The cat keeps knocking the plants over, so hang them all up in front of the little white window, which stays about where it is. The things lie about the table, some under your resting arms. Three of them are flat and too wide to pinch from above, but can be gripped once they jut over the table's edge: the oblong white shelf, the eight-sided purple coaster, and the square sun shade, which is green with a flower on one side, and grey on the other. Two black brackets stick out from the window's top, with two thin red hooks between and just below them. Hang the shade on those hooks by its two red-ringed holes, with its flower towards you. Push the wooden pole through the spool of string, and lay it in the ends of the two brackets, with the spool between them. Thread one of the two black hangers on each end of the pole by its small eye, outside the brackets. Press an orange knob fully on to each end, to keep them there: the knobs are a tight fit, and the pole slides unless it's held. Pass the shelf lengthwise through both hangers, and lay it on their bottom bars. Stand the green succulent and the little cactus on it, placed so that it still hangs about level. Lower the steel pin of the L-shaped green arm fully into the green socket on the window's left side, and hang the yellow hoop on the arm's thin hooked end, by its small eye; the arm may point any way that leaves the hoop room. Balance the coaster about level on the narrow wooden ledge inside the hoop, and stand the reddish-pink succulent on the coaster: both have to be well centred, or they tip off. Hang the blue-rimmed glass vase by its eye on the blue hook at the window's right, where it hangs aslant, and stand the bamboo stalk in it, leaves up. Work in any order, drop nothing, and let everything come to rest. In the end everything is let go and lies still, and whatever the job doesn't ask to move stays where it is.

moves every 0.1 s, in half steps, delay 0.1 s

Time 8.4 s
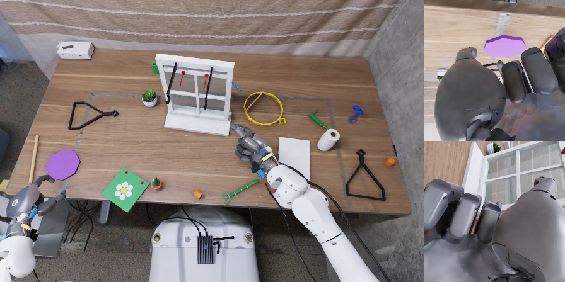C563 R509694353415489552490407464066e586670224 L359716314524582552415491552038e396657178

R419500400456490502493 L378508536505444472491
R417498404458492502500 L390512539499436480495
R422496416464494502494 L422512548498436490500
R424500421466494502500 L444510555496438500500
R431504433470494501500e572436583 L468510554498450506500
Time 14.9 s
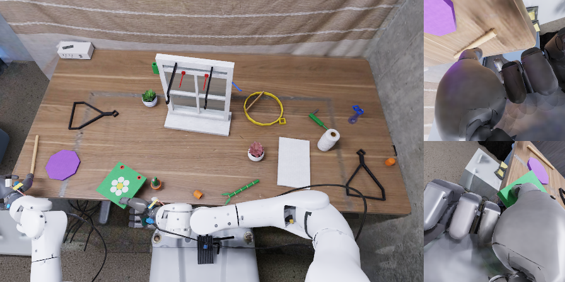C563 R421714303401503515498400509006e561661283 L329722326489581557402499482028e404681212

R559410563545470486497
R573424571549472488497
R588454576547478488497
R594472576545482488497e576424498
R598490578543486488497e573442481
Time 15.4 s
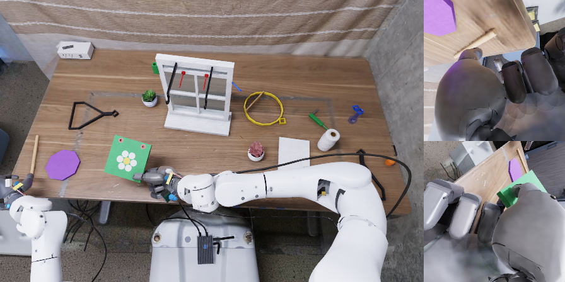C563 R439697321401512496490406467006e577642289 L329722326489581557402499482028e404681212

R598500578544488490497
R598508576544492490497
R600514577542494490497
R598514580542496490497
R596514584544500490497
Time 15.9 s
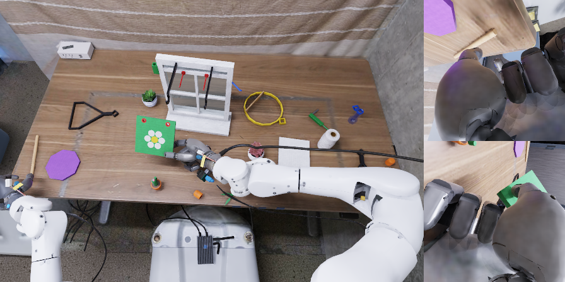C563 R462696341403522495488429431006e591634282 L329722326489581557402499482028e404681212

R592508584548502490497
R590504584549504488497
R584492586551506488497
R578478588553508486497
R557470573547508488497
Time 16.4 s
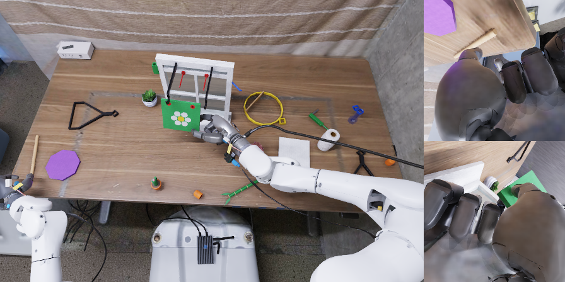C563 R483693363405531510481470407006e596634276 L329722326489581557402499482028e404681212

R541468558538506490497e498516496
R517484529520502495497e498514496
R507496512506502500497
hold
hold
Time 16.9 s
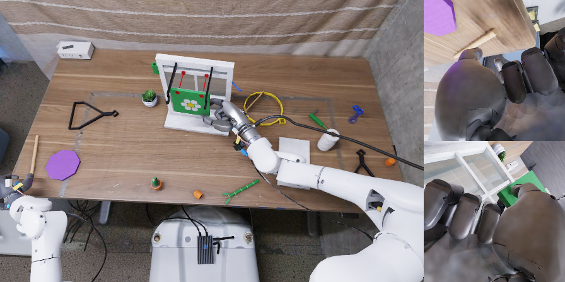C563 R488689370407533518477487404006e595636276 L329722326489581557402499482028e404681212

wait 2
R502500508
R505500518
R507500522
R505500522
R503500520
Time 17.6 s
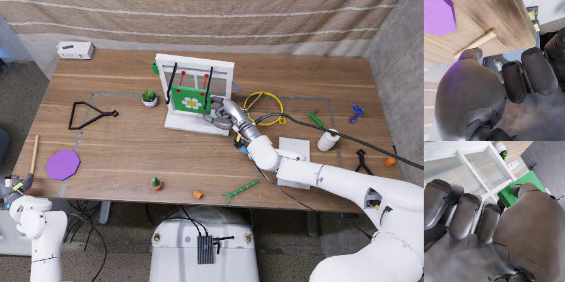C563 R489689374407533518477487404006e594636277 L329722326489581557402499482028e404681212

R503500518
R503500518
R503500518
R503500512
R503502512
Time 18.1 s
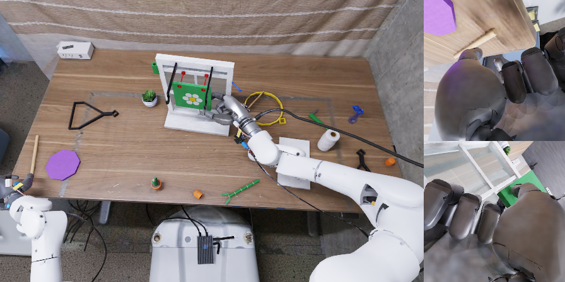C563 R489690377407533518477487404006e593637279 L329722326489581557402499482028e404681212

R503502514
R501500512
R500500506
hold
hold
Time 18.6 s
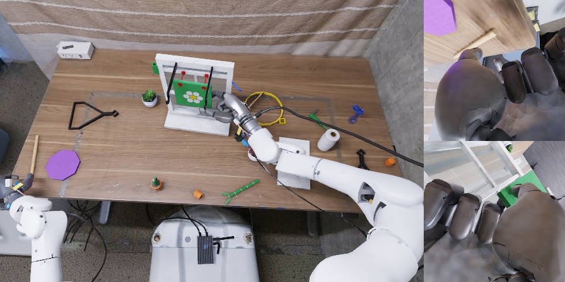C563 R489690379407533518477487404006e592637279 L329722326489581557402499482028e404681212

hold
R502500500500500500514
R502502498500500500510
R504502498500500500518
R504504498500500500513
R504506498500500498507
R504506498
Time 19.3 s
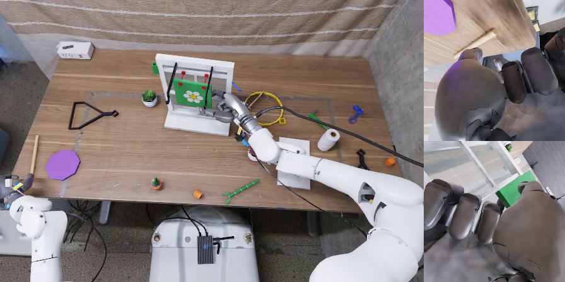C563 R490690379407532518477487403023e592637279 L329722326489581557402499482028e404681212

R502504498
R500504498
R500504496
R500504496
R500504498
R500504498
R500504496
R500504496
R500504498
R500504498
R500504498
R512522491
R525540487
R545556476498502500500
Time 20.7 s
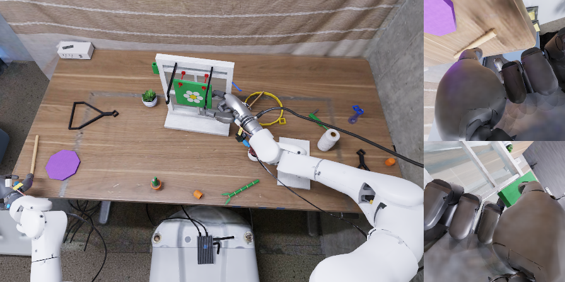C563 R491692378407532517478488403023e593637277 L329722326489581557402499482028e404681212

R559562469496504500500
R584546450494510500507
R603530435494514500507
R611514431494514500509
R607510433494512500507
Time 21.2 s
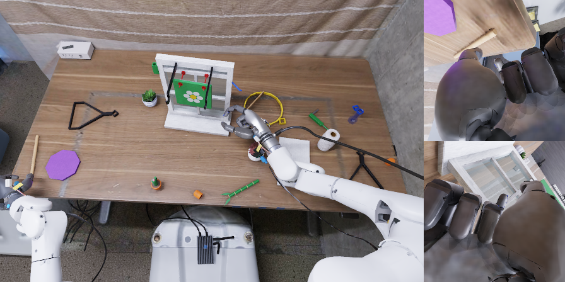C563 R513700367409533524470485406032e601636266 L329722326489581557402499482028e404681212

R611502443496512498509
R614498447498512498507
R618492456500512496510
R618492462500510494508
R603492475500508494508
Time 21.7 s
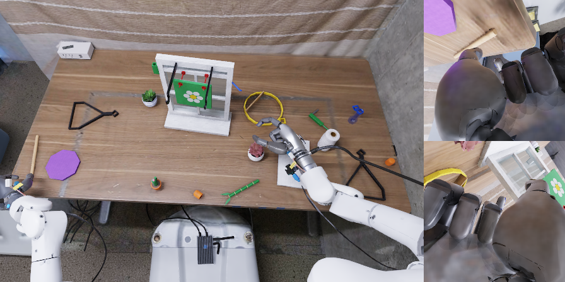C563 R541698356412535533461485409046e609627251 L329722326489581557402499482028e404681212

R589494484500506492505
R582494488500504492507
R584492494502504492505
R600488499502506490509
R618490503499506486508
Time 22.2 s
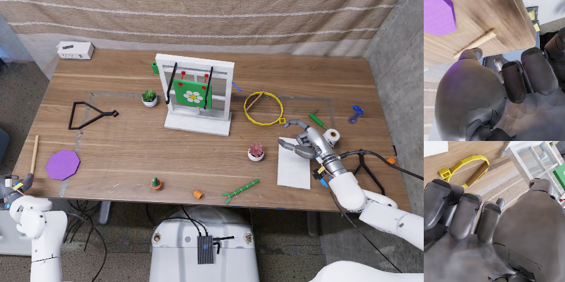C563 R562696353416540536456489411057e611619247 L329722326489581557402499482028e404681212

R627496508497504484511
R629500512495504482508
R631512514493504480506
R629520514489504480500
R623534514485502479500
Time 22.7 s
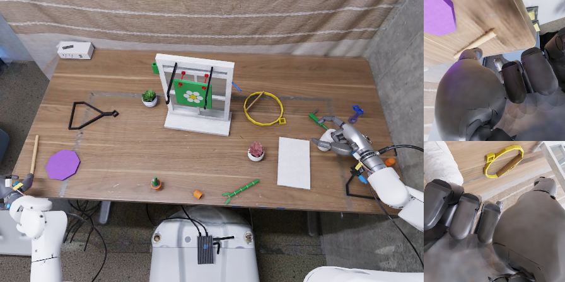C563 R593698356423554535453490412068e610616250 L329722326489581557402499482028e404681212

R619542513483500479500e483512567
R594544508483500481500e481518565
R574550499481498483500
R540536492488498491500
R516516495496500496500
